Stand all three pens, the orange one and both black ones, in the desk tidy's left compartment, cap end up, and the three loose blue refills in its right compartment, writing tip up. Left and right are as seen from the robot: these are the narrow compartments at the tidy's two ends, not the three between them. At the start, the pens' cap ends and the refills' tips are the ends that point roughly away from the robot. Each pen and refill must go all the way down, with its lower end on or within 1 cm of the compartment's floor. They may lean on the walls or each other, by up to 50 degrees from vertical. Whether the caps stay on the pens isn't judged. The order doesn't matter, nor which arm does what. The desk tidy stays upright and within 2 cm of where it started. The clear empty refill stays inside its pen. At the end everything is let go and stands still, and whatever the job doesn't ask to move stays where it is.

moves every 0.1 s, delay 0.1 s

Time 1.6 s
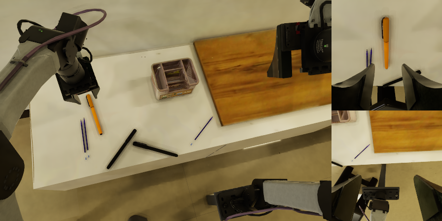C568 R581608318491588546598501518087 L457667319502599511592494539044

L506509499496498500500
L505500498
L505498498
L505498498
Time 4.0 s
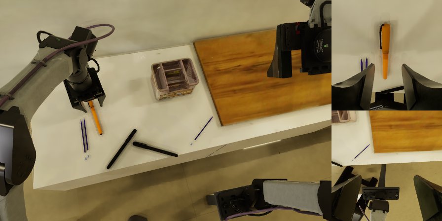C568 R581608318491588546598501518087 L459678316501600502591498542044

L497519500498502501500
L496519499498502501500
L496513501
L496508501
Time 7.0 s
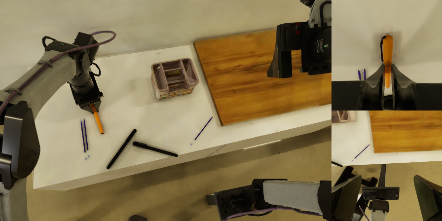C568 R581608318491588546598501518087 L459683316503600499592498540009

L517427532538505505491
L529415537546507507491
L536413533548509508491
L537415532548509508491
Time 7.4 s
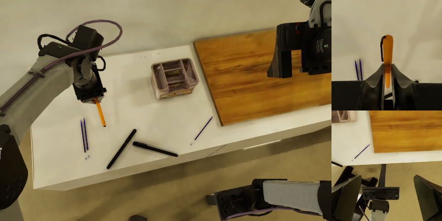C568 R581608318491588546598501518087 L465668321500596527595491531009

L534417531548508508491
L532415530549507508491
L533410530551507506491
L534403530552507505491
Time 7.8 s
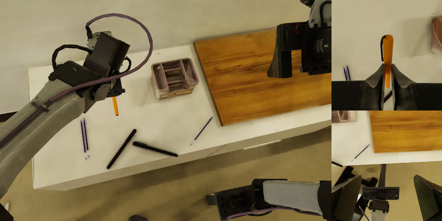C568 R581608318491588546598501518087 L478652325499579562599491513009

L535403526551507503491
L536404522549507501491
L534432515535507499491
L532457510523506497491
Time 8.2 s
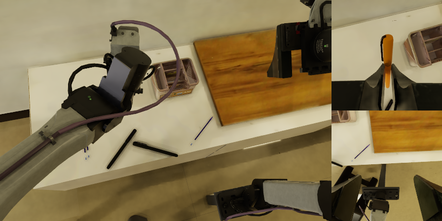C568 R581608318491588546598501518087 L490638329505551586600497496009

L520466509516502496491
L511472507512500496491
L505475507509498496491
L503478506508498496491
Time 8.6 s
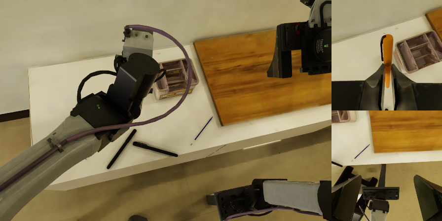C568 R581608318491588546598501518087 L496634330510542590599497490009

L503478505507498496491
L503479505507497496491
L503481504506498496491
L503483503505499497491
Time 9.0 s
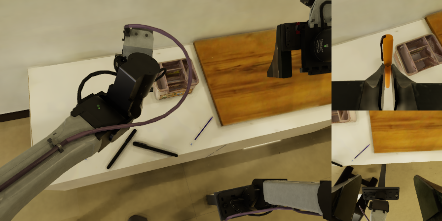C568 R581608318491588546598501518087 L496632330510539591600497491009

L502486502504499497491
L501488502503499498491
L501490501
L501491500
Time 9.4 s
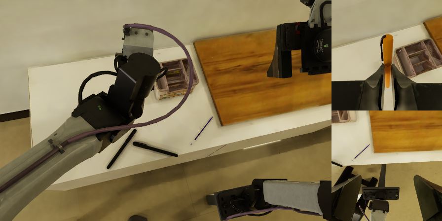C568 R581608318491588546598501518087 L496631331509537593600496492009

L501492500
L501493500
L500494500
L500496500
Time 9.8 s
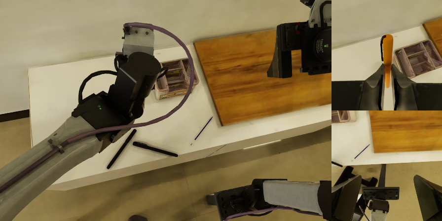C568 R581608318491588546598501518087 L497629331509536593600496492009

L500497499
L499498499
L499498499
L499498499
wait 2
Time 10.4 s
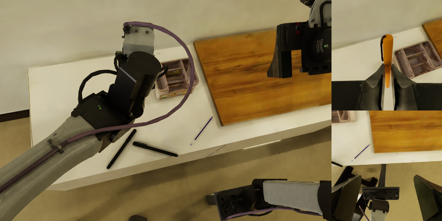C568 R581608318491588546598501518087 L497629331509535593600495492009

hold
hold
hold
L500502500
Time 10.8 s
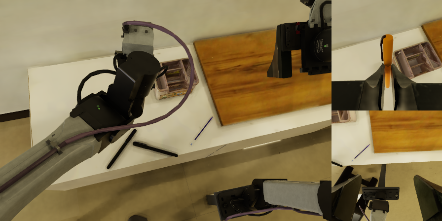C568 R581608318491588546598501518087 L497628331509535593600495492009

L500502500
L509491513509500496491
L517480527519499492491
L528485541526499490491
L535502550528498491491
L531536541517499497491
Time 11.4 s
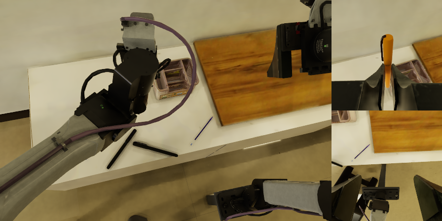C568 R581608318491588546598501518087 L501621338511517598599487491009

L523552528507499501491
L512533514504500501491
L506515508503500500491
L504508505
